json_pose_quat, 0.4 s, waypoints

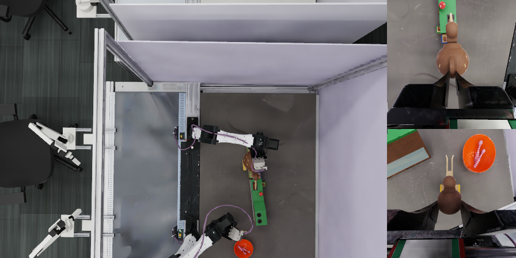R 215 -235 110, 58 -29 -76, -34 -93 10, 54. L 357 173 179, 5 -67 -74, -100 -8 1, 13. Camera 56 289 2009, -3 2 -100, 100 1 -3
{"right": {"position": [0.215, -0.235, 0.110], "rotation": [0.107, 0.926, -0.146, 0.333], "gripper": 0.054}, "left": {"position": [0.357, 0.173, 0.179], "rotation": [0.249, 0.687, -0.630, 0.263], "gripper": 0.013}}

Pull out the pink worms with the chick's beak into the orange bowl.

{"right": {"position": [0.213, -0.219, 0.090], "rotation": [0.098, 0.874, -0.156, 0.449], "gripper": 0.013}, "left": {"position": [0.355, 0.185, 0.175], "rotation": [0.281, 0.668, -0.617, 0.306], "gripper": 0.000}}
